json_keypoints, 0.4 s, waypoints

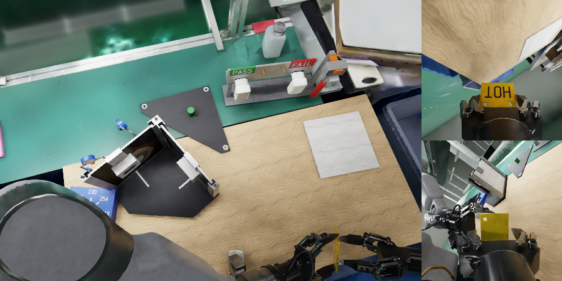R 373 -183 108, -10 95 -28, 59 -17 -79, 77. L 370 -174 108, 49 -79 -36, 81 27 52, 76. Camera 363 114 768, 28 7 -96, 23 -97 0
{"right": {"points": [385.4, -297.1, 141.9, 344.5, -174.4, 146.5, 401.7, -190.6, 70.1]}, "left": {"points": [310.3, -78.8, 150.8, 408.5, -160.7, 132.4, 330.5, -186.8, 82.8]}}

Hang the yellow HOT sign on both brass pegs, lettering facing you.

{"right": {"points": [388.3, -336.4, 153.0, 347.1, -213.6, 157.9, 404.9, -230.2, 80.7]}, "left": {"points": [323.0, -72.7, 155.0, 424.5, -147.0, 131.1, 352.6, -178.0, 88.3]}}
